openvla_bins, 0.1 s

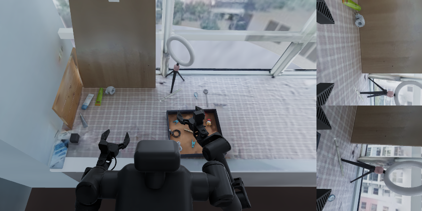R 175 18 1198, -27 -57 78, 96 -25 15, 108. L -240 150 1175, 17 -66 73, 99 15 -9, 108. Camera 1215, 2 -53 -85

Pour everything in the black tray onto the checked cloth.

118 135 133 124 129 133 255 128 128 128 128 128 128 255
